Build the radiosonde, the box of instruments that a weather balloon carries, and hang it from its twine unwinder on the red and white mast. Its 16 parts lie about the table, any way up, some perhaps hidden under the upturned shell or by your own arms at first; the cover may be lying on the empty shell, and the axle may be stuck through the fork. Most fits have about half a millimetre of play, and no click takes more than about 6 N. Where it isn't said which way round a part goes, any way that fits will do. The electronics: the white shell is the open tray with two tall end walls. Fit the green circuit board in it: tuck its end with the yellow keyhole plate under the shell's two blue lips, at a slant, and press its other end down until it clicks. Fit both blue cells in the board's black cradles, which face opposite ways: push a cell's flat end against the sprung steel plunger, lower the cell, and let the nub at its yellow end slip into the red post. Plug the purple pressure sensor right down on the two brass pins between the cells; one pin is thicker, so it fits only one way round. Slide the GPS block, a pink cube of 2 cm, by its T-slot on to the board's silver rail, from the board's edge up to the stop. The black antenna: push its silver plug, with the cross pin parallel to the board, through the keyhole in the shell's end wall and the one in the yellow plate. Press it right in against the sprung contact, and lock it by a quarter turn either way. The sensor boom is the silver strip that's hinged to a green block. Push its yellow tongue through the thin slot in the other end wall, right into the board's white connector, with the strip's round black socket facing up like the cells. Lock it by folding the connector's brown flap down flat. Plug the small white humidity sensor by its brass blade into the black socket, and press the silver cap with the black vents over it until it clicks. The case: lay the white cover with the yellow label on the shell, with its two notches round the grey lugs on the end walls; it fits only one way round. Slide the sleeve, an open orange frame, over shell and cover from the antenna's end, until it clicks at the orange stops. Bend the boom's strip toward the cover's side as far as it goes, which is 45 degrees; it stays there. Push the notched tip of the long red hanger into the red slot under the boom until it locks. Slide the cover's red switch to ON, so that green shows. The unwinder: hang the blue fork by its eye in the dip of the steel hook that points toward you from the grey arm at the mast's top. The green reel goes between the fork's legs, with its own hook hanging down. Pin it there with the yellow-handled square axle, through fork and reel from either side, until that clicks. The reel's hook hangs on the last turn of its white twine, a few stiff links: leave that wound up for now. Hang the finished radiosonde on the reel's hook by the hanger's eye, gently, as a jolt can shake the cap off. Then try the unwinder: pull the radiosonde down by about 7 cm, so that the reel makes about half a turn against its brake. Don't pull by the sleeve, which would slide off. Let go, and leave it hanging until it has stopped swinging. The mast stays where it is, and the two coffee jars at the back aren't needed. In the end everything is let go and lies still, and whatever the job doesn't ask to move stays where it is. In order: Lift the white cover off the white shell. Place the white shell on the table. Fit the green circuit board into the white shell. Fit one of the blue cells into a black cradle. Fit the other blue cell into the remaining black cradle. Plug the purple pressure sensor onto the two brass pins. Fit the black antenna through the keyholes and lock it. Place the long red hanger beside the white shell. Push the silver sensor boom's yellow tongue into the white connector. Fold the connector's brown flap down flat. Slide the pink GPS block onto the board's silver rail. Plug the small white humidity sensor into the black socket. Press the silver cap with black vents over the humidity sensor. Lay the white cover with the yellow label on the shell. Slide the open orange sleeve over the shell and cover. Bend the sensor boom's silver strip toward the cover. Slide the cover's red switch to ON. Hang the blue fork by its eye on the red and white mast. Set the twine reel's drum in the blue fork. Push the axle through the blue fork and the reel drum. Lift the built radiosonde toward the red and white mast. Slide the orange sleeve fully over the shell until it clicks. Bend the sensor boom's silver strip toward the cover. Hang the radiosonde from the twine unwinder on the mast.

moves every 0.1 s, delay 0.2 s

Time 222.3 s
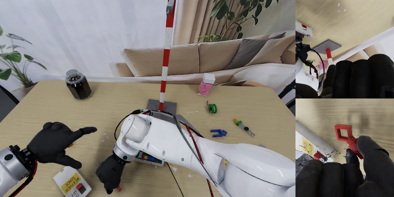C548 R462648284500600500574500567015e550573264 L441607298537592510525480595086e383561186

R500507499 L495498495
R500507498 L495497496500500498500
R500507497 L495497495
R501504498 L496499497
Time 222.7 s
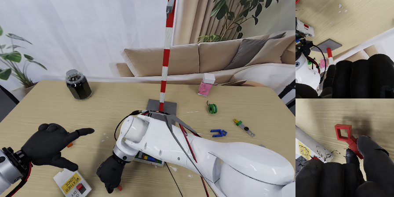C548 R462650285501600501574499567015e547572265 L439606297539591509526480594086e383560184

R500502497
R500501498
R500501498
R500500498
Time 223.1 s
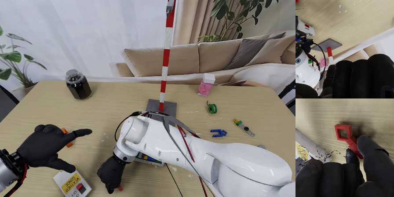C548 R462652285501600501574499567015e547573265 L438605296540591509526479594086e384559182

R500500497
R500500498
hold
hold
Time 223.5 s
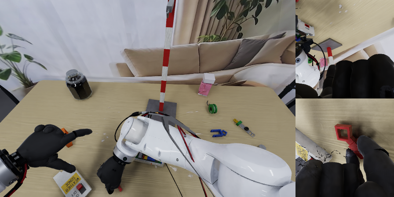C548 R461652285501600500574499568014e547573264 L438605296540591509525479595086e384559182

hold
R500499501500500500519 L503504499499502499460
R499498502500500500519 L506507498498504499460
R498486502500500500514 L507510497498505500464
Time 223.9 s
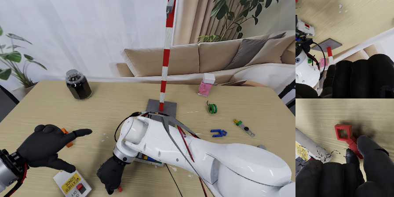C548 R461652284501600500574499568014e547573265 L439605295541591509526479594076e384559182

R498474503 L507510497498505500484
R508469505500506502500 L506511497498505501493
R519472505499512503500 L506510498498505501500
R528480504498516504500 L507510498498506501500
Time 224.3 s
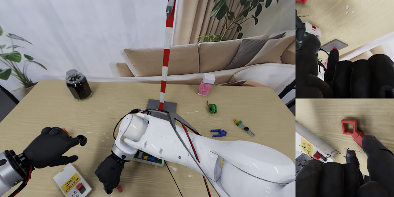C548 R462646285501600499575500567024e551572265 L441609294542591504532482593028e382559185

R528484502497518505500e551507483 L507510498498506500500
R531486502497519504500e549505480 L506510497498505500500
R533487503498518503500 L506510497498505501500
R531486502497518504500 L506510497498505501500
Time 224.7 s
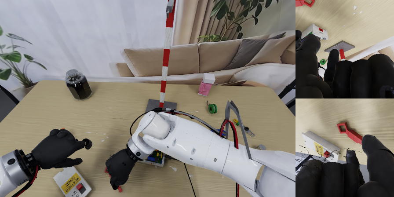C548 R473638286496600495588506547024e569575259 L444613293542591498539484591028e381560188

R530486503497518504500 L506510498498505501500
R531486504497519504500e537497473 L506510498498506501500
R531487503497519504500e536492474 L506510498499506501500
R533488504498518503500 L506510498499505500500
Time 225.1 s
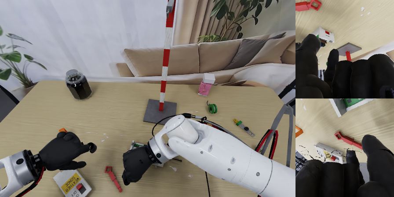C548 R485633288489599493597512522024e585577248 L447616292541591492545487588028e381560192

R531487502497518503500 L506511497498505500500
R532487504497518503500 L506510498498505501500
R532487503497518503500e529483474 L506510498498505501500
R532488504497519503500e528479475 L506510498498505501500
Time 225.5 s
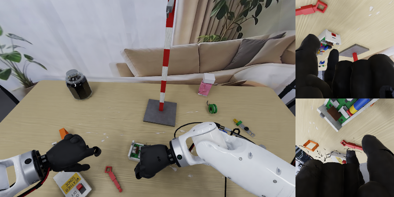C548 R498628289482598492598517495024e599574236 L450620290541590487552489585028e381562195

R532489503498519503500 L506510498498505500500
R532488502497518503500 L507510498498505500500
R532488502497518503500 L507510498498505501500
R532488504497518503500 L507510498498505501500
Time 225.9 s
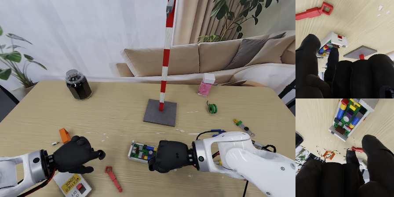C548 R511623290475596493592522467024e609566226 L453624289539590481558492581028e381564198

R532488502497518502500 L506510498498505500500
R533488503497519502500 L506511498498505500500
R532488502497518503500 L506510498498505501500
R532489502497518502500 L506510498498505501500
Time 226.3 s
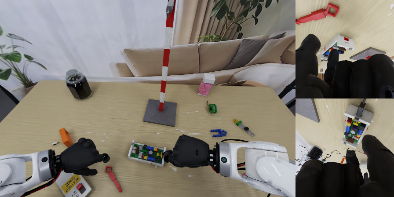C548 R522618292469595495581524446024e616557218 L455627288538590476563494577028e383567201

R531488502497518502500 L506510498499505500500
R531489501496518502500 L506510498499505500500
R531489501497517503500 L507510498498505501500
R528489501497516503500 L506509498498505501500
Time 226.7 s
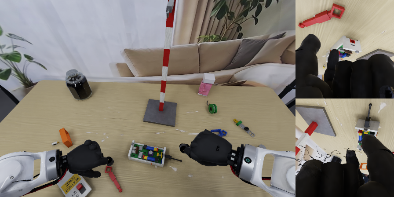C548 R537613294464593501559524423024e622541213 L458631286535589471569496572028e385570204

R524491501497513502500 L505508499498504500500
R518493500498510501500 L504507499499503500500e498498511
R510497499499506500500 L502504500e495495510
R508498499499505501500 L500504500499502501500
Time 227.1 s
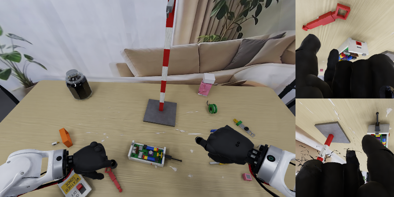C548 R548608295460592506540523411024e623526213 L461635285534588466574498568028e386573207

R509497500499506501500 L501504500
R510497500499505500500 L501504500500502501500
R507497500499504501500 L501503499
R507496501499504501500 L501503500e496496507
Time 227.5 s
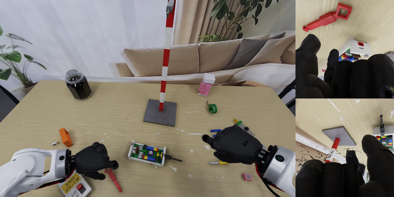C548 R552607295460591507532522408025e623521213 L462636285532588465575499566028e385572210

R506496501499504501500 L501503499499501500500e496495508
R506496501500504501500 L500503499
R506497501500504500500 L500503500
R503498501 L500502500
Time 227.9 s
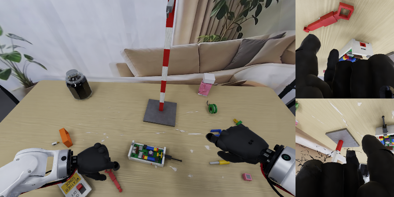C548 R555606295459591508526520406025e623518213 L462637285532588464576499565028e385571212

hold
hold
hold
L497511503500502500500
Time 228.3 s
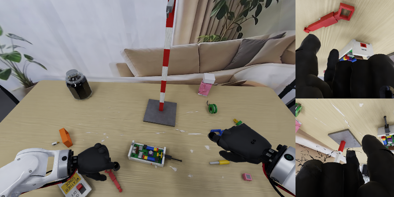C548 R556605295459591509524520405025e623516213 L462637285532588463576499565028e385572212

L494519505
L493520505
L495514503
L497512502e500499510
L498511502499501500500e499498511
